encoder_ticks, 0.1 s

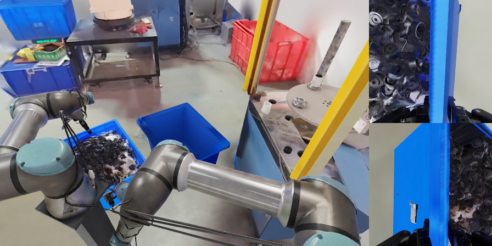R joints -2 -188 -62 20 70 112, 257 447 215, 37 59 -71, 38 60 70, 30. L joints 131 9 22 -101 -108 73, 536 886 218, -3 -44 -90, 46 79 -40, 27. Camera -193 -134 1236, 69 29 -66, 38 -92 0
2020,-86,1339,2277,2840,3327,30,3544,2153,2294,895,820,2879,27

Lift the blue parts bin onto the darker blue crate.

2020,-78,1338,2287,2841,3328,0,3546,2142,2315,889,817,2881,0
